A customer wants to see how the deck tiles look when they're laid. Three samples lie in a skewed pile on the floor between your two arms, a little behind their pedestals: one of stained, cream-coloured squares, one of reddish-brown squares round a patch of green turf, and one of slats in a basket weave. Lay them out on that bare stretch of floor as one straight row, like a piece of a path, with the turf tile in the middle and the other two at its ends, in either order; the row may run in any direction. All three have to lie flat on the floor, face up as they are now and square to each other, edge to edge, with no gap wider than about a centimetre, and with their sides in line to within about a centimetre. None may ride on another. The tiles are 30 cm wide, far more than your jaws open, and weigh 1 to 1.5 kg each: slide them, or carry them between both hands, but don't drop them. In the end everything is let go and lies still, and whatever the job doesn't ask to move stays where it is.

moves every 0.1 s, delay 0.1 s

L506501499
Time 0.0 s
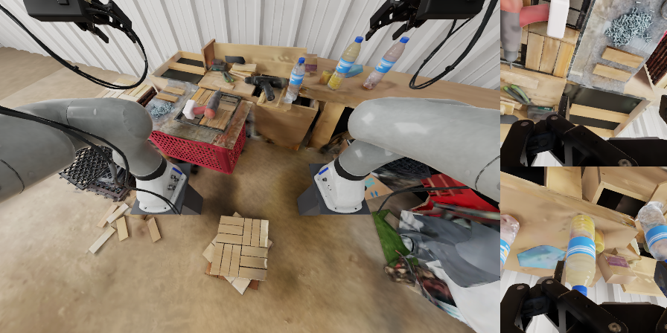C561 R612554402499589546400500499088e597508253 L393556401500590544400500500087e406509253

L511503498
L525506495499501500500
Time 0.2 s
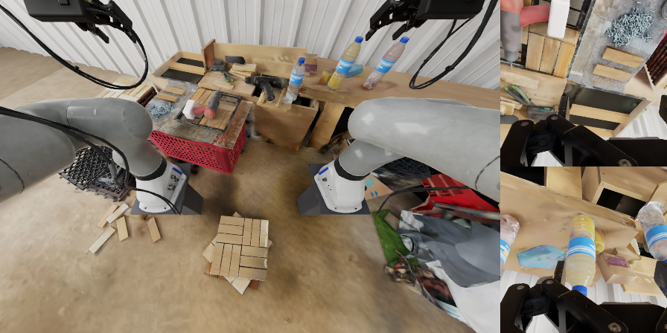C561 R612554402499589546400500499088e597508253 L395556401500590544400500500087e406509252

L533508493498502500500
L548512491497503500500
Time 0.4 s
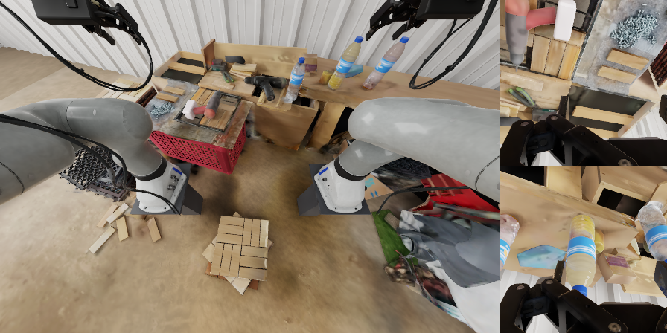C561 R612554402499589546400500499088e597508253 L402558400500590543400499502087e405510252

L555514490497503500500
L565517487497503500500
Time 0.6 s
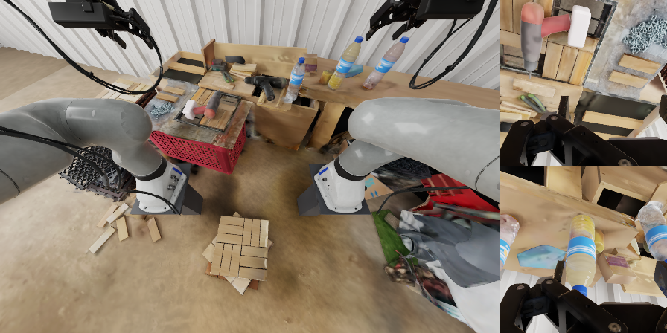C561 R612554402499589546400500499088e597508253 L413561398501591541400500504087e403511251

L566517486497503501500
L568518484497504501500
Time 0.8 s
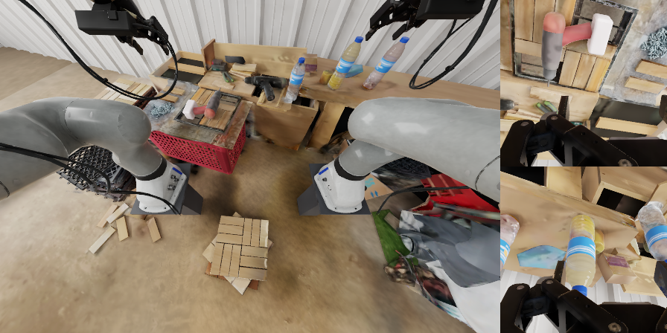C561 R612554402499589546400500499088e597508253 L427564395502592539400499507087e400510252

L568519484496503500500
L567520483496503500500
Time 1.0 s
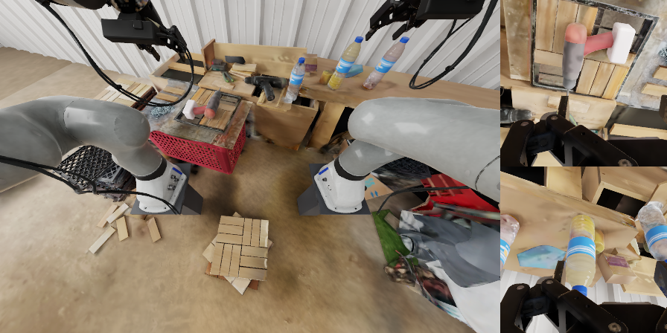C561 R612554402499589546400500499088e597508253 L440568391503593536400499510087e398508254

L566521482497503500500
L565522479497504500500
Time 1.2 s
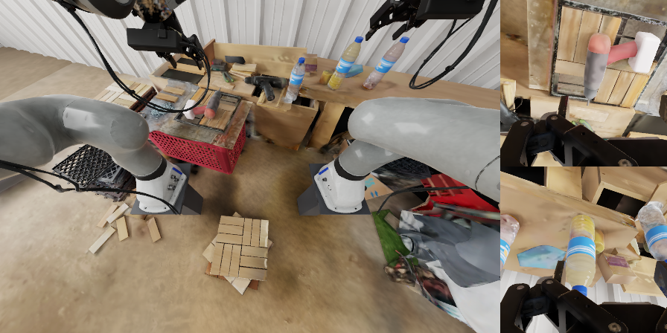C561 R612554402499589546400500499088e597508253 L454573387503594534401499512087e397504258

L564523475497504500500
L561524471496503500500
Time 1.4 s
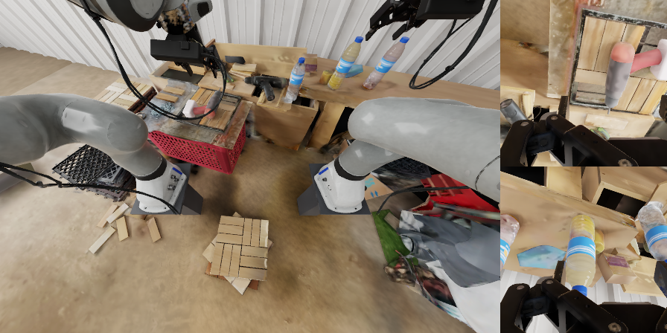C561 R612554402499589546400500499088e597508253 L464576383504595532401499515087e397501261

L559526468497503500500
L552528462497504500500
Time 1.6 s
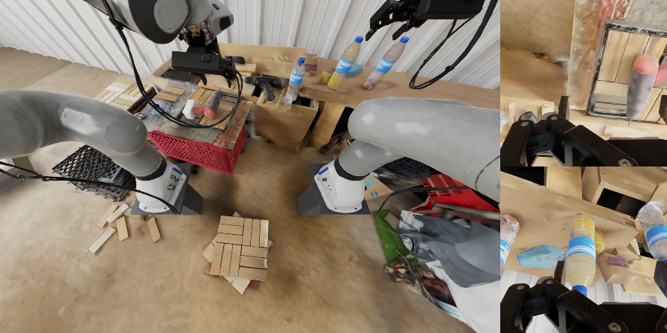C561 R612554402499589546400500499088e597508253 L479583375505596529402499518087e399497266

L549530458497504500500
L542532452496502500500
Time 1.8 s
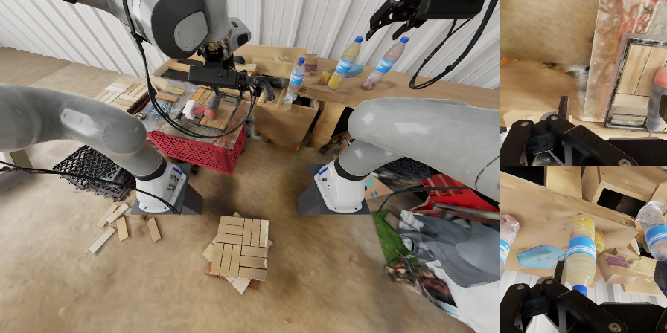C561 R612554402499589546400500499088e597508253 L486587368505596527402500520087e401495269

L537533449497500500500
L529534444497500501500
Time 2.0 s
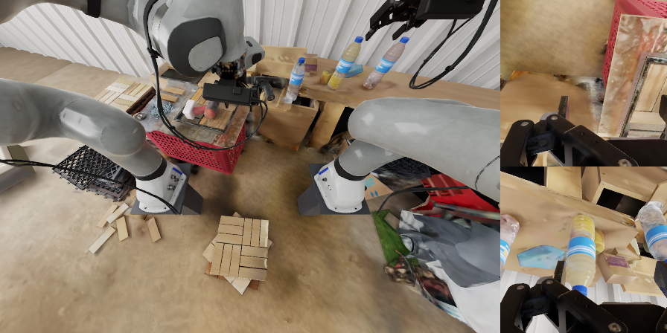C561 R612554402499589546400500499088e597508253 L496596356505597524402500521087e403493272

L523534441498500501500
L517535440497500500500
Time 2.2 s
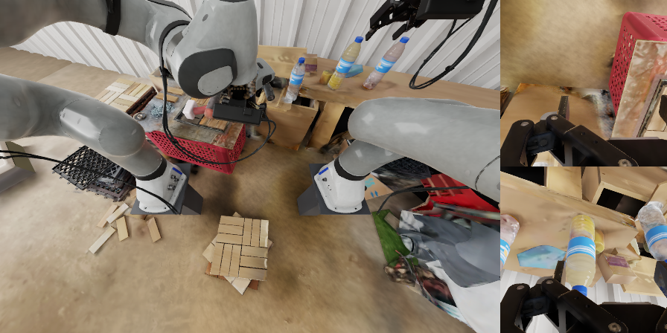C561 R612554402499589546400500499088e597508253 L500601346504597522402499521087e404492273

L513536440497500500500
L507536440497500500500
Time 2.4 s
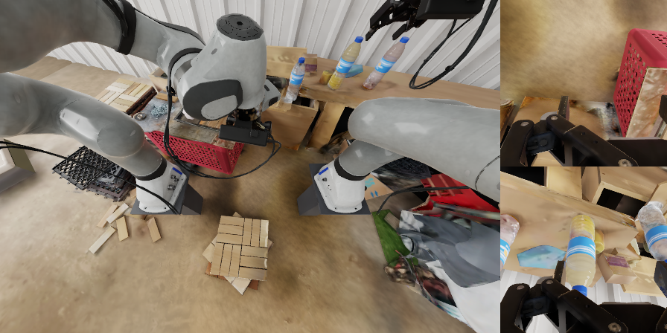C561 R612554402499589546400500499088e597508253 L503610330504598520402499522087e405491274

L505536440497499500500
L502537439497499500500
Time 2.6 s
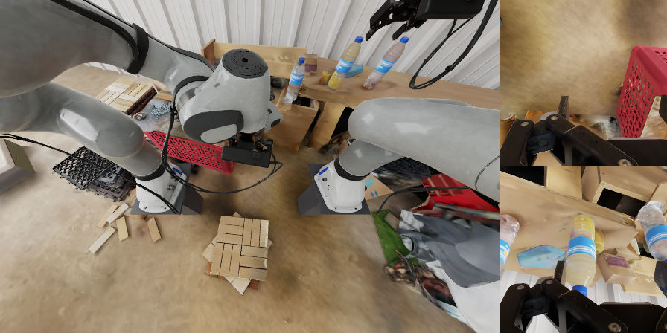C561 R612554402499589546400500499088e597508253 L504615321503598518402499521087e406491275

L501538438497500500500e517500501
L499538440497500500500e521502498
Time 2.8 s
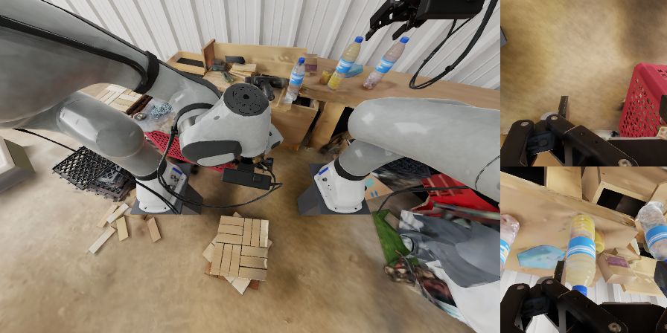C561 R612554402499589546400500499088e597508253 L504625305503599515402500521087e409491276

L497538440497500500500
L495539441497500500500
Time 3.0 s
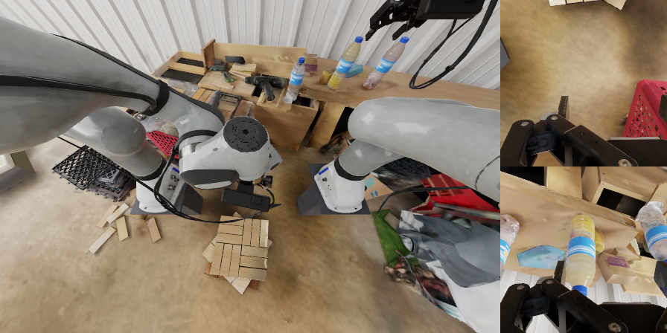C561 R612554402499589546400500499088e597508253 L503631296503599514402500521087e412491275

L494541441497500500500
L493543443497499501500
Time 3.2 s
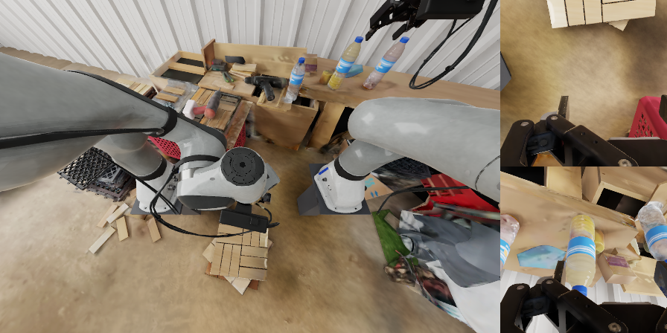C561 R612554402499589546400500499088e597508253 L501638284503599512402500522087e417493273

L492544443497499501500
L492546444498499500500
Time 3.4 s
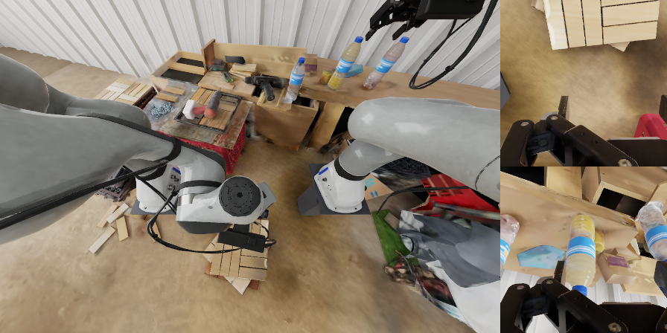C561 R612554402499589546400500499088e597508253 L499649269501600509402499521087e421499265

L492547444499498499500
L491549447500497500500
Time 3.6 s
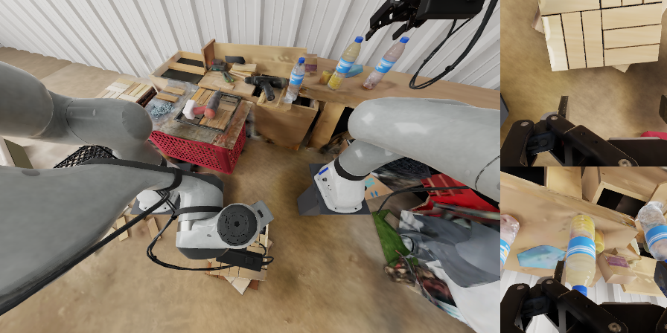C561 R612554402499589546400500499088e597508253 L497656261501600509402500520087e422504259

L492549446499497500500
L492550449499496500500
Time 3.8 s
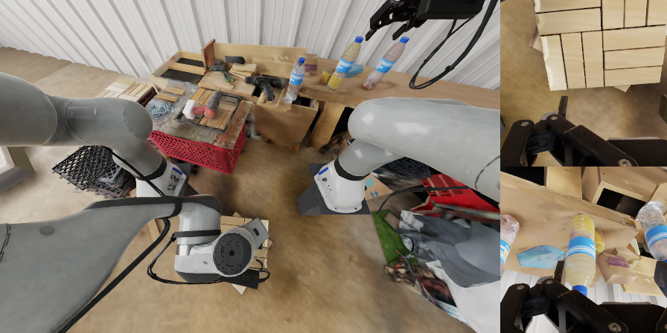C561 R612554402499589546400500499088e597508253 L494669247501600509402500518087e422515250

L491550450499496500500e493551468
L491549453e488552470
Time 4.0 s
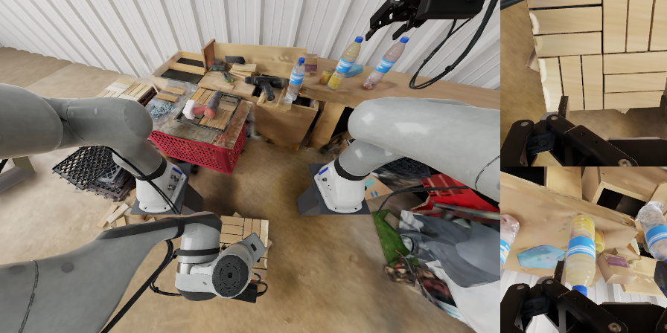C561 R612554402499589546400500499088e597508253 L493676240501600508401500515087e422522245

L491546455499498500500
L493538463
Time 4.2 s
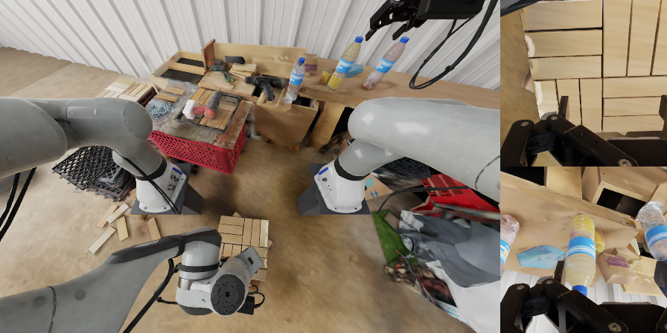C561 R612554402499589546400500499088e597508253 L491686230501600508401500514087e420532239

L495533469499498500500
L496526476499498500500e489533490
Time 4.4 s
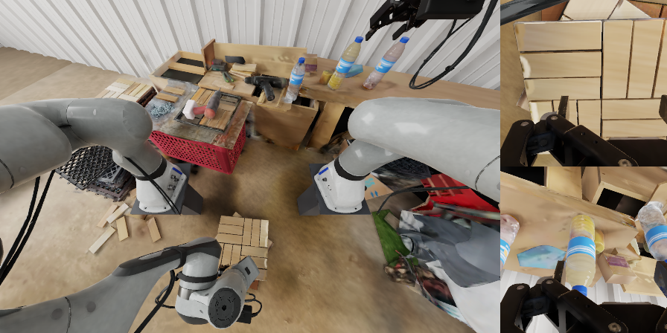C561 R612554402499589546400500499088e597508253 L489695222501600507401500512087e419542236

L495523479e485532491
L497515486500499500500
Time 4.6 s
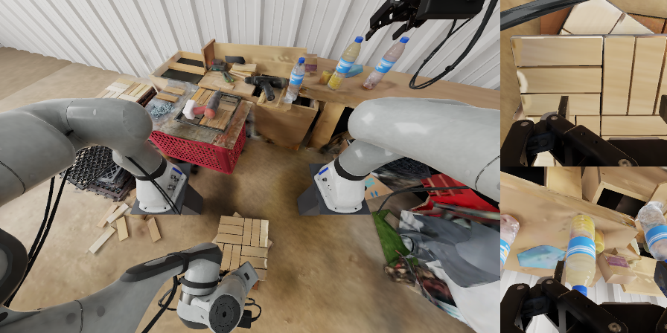C561 R612554402499589546400500499088e597508253 L488699219501600507401500511087e417546235

L498510489
L501503497
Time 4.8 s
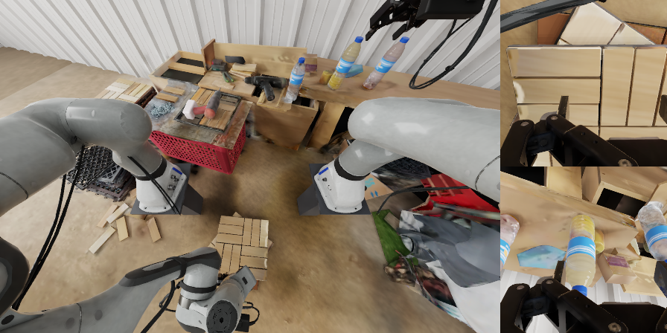C561 R612554402499589546400500499088e597508253 L487702216501600507401501511087e415550234

L501501498e498504499
Le496503499
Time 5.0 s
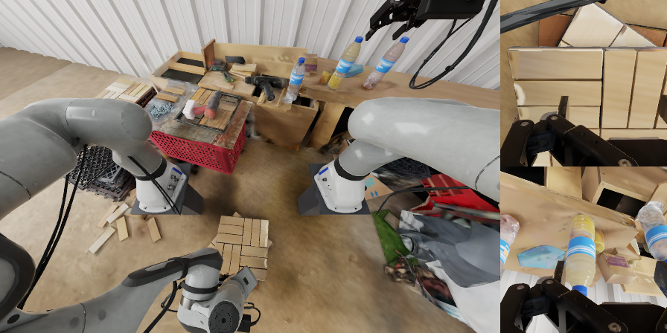C561 R612554402499589546400500499088e597508253 L488702215501600507401500510087e415551234

hold
hold
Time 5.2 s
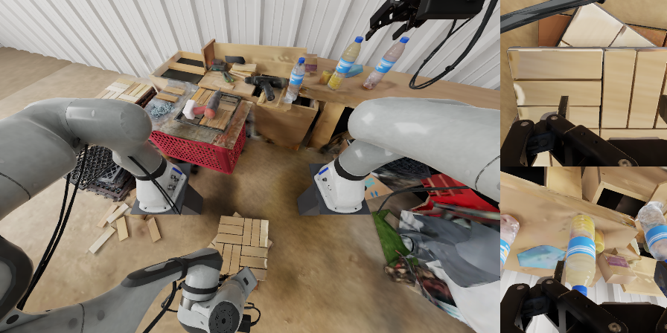C561 R612554402499589546400500499088e597508253 L487703215501600507401500511087e414551234

hold
hold
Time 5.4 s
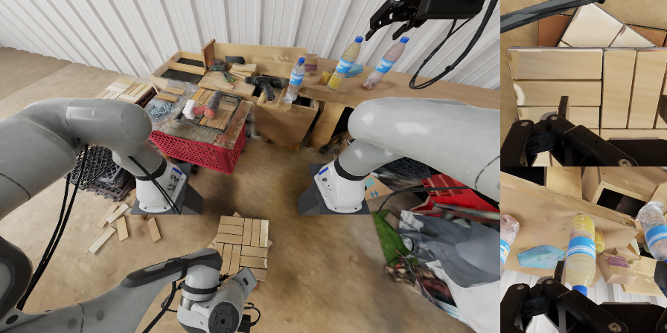C561 R612554402499589546400500499088e597508253 L488703215501600507401500510087e414552233

L499505496
L498510493
L497522484501500500500
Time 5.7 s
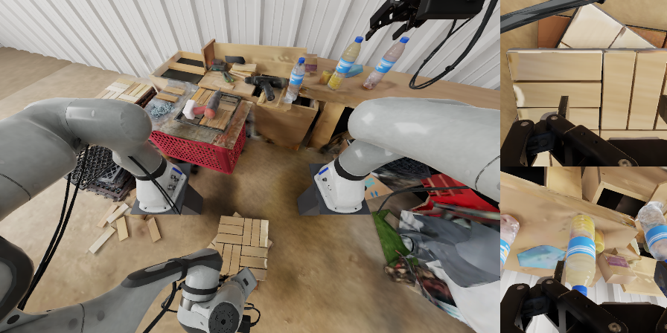C561 R612554402499589546400500499088e597508253 L487703214501600507401500511087e414553233

L496530478502500500500e491538497
L496535475503500500500e491545498
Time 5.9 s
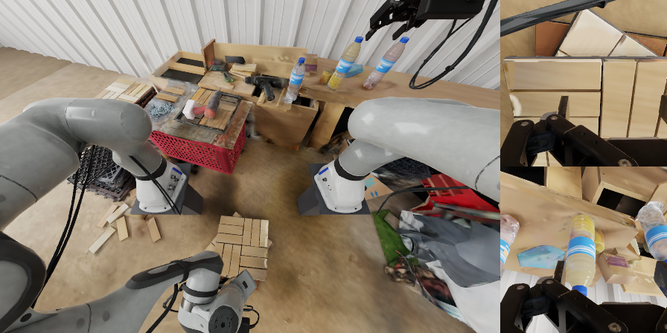C561 R612554402499589546400500499088e597508253 L486708211500600508401500511087e414558233

L496535478503500499500
L498530484
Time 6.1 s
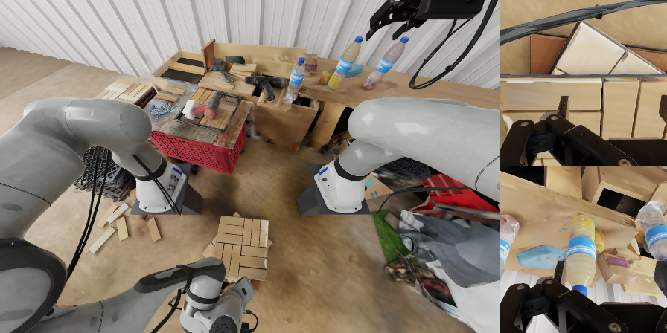C561 R612554402499589546400500499088e597508253 L485716206501600510401500511087e412567233

L501527491
L501526496
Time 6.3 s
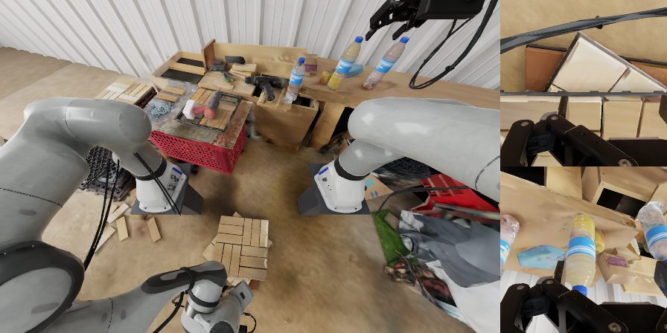C561 R612554402499589546400500499088e597508253 L485723203501599511401500511087e413574233

L500527497
L500525499
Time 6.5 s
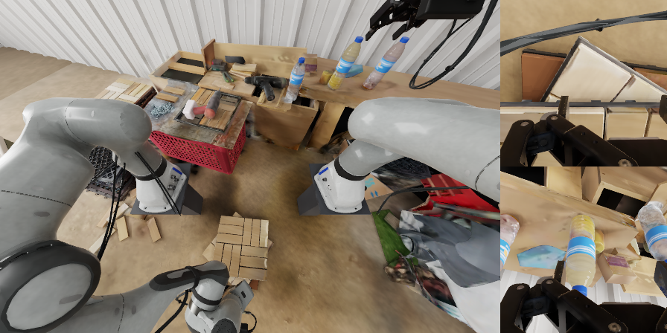C561 R612554402499589546400500499088e597508253 L485728203501599511401500511087e414579234

L501522500
L502512505
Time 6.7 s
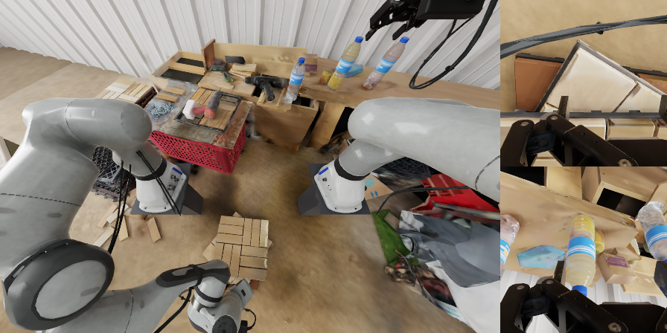C561 R612554402499589546400500499088e597508253 L485732203501599511401500511087e415582235

L502505510
L501500516
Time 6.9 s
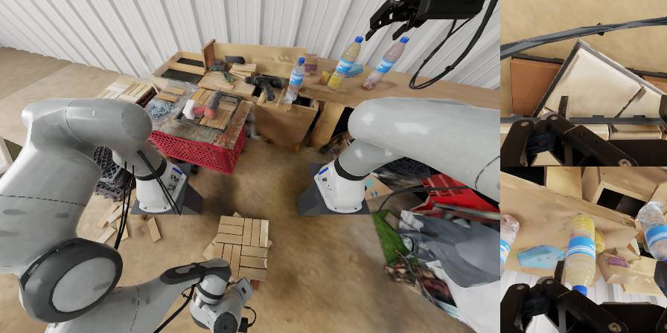C561 R612554402499589546400500499088e597508253 L485734205501599511401500510087e416584236

L499499519
L498498526501501500500
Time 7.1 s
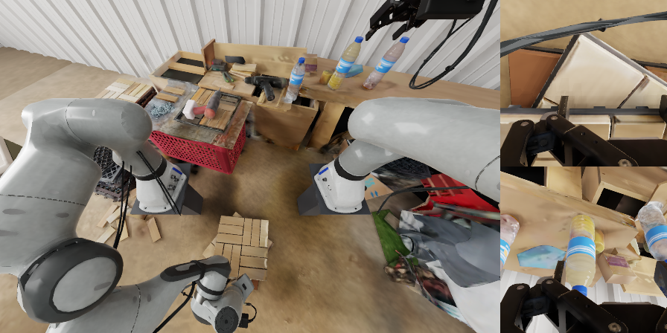C561 R612554402499589546400500499088e597508253 L485734208501599511401500510087e416584236

L499499532502503500500
L500499539502502499500
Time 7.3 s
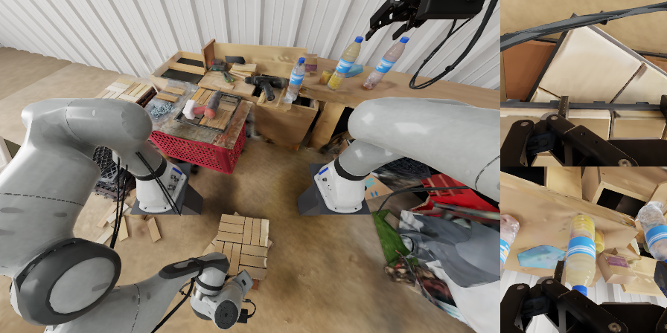C561 R612554402499589546400500499088e597508253 L485734214501599512401499512087e416582235

L500499538501502499500
L499499536
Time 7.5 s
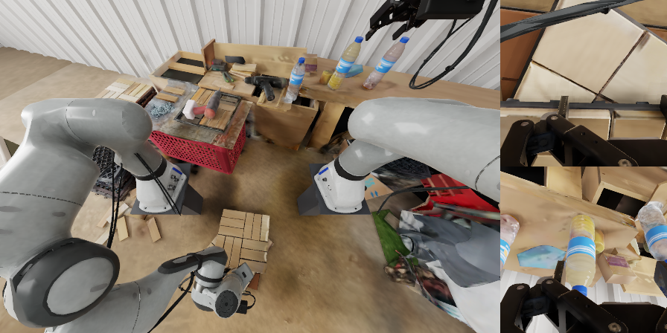C561 R612554402499589546400500499088e597508253 L485734221502599512401500513087e416580235

L499499537502502500500
L500499537502502500500
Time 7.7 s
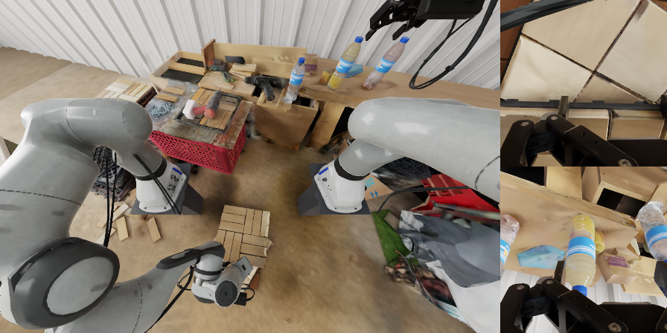C561 R612554402499589546400500499088e597508253 L485734227502599513401500515087e417579235

L500499537502503500500
L501499537e498499500
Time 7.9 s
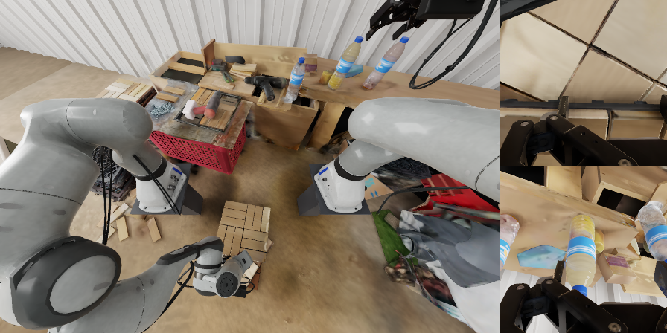C561 R612554402499589546400500499088e597508253 L485734232502599514401500516087e418578235

L502498537501502500500e496501500
L502498537502502499500
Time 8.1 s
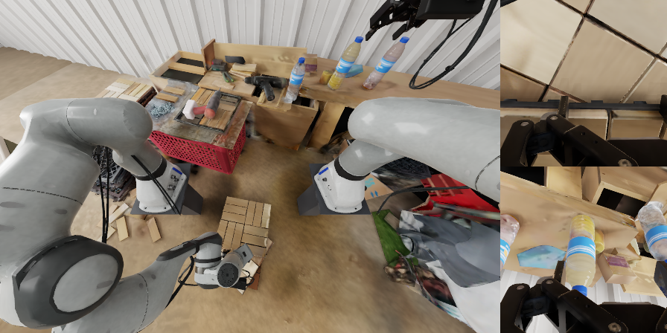C561 R612554402499589546400500499088e597508253 L485734239502599514402499517087e419578235

L502499537502503499500
L503499537
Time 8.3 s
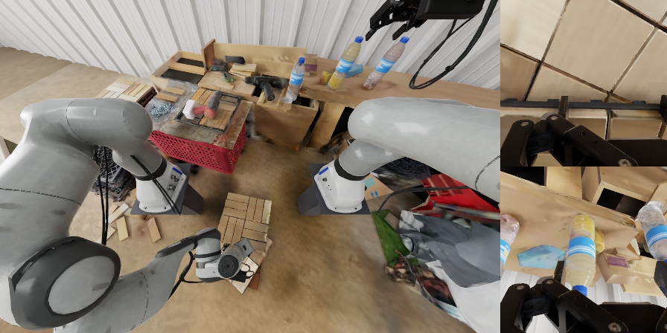C561 R612554402499589546400500499088e597508253 L485734245503599515402500519087e418578235

L504500538502501500500
L504499536e501505501
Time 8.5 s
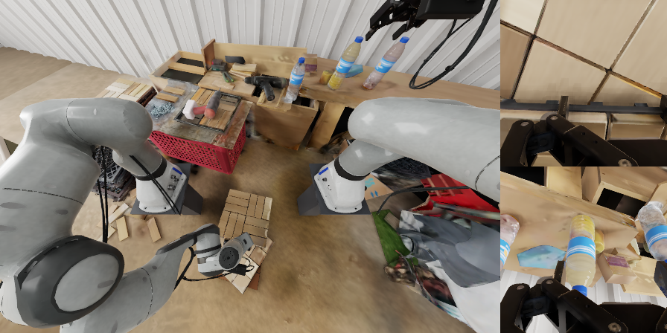C561 R612554402499589546400500499088e597508253 L487734254503599516402500520088e420579235

L504499531502502499500e497506501
L503499522
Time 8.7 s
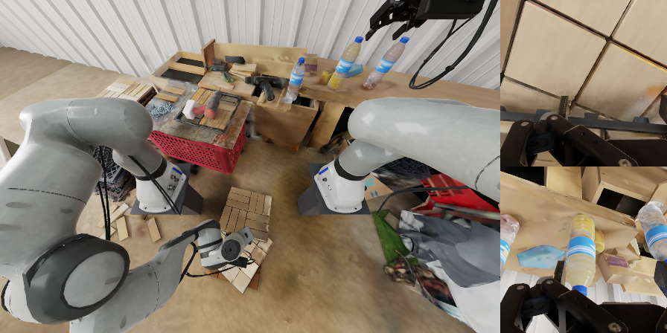C561 R612554402499589546400500499088e597508253 L487734259503599516402499521087e421579235

L501499516
L501499507
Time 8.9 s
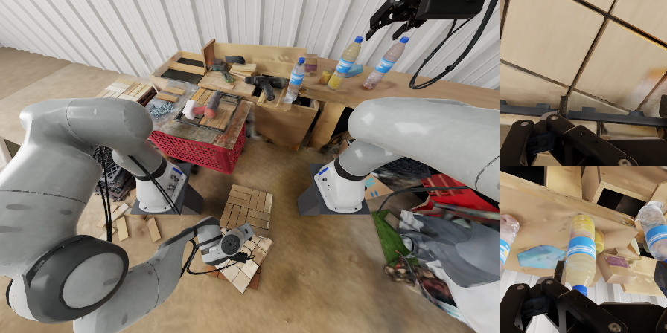C561 R612554402499589546400500499088e597508253 L488734263504598517402500522087e420580235

L501499505
L500499504
